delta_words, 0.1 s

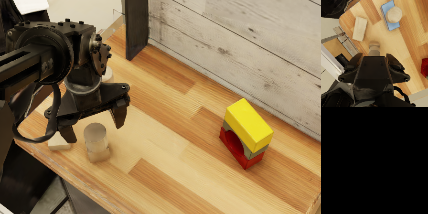R -83 533 313, 0 100 1, 92 0 38, 50. Camera 616, 0 84 53, 100 0 0

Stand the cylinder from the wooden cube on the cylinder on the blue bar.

R down 3 near 1 tipaway 0 open 1
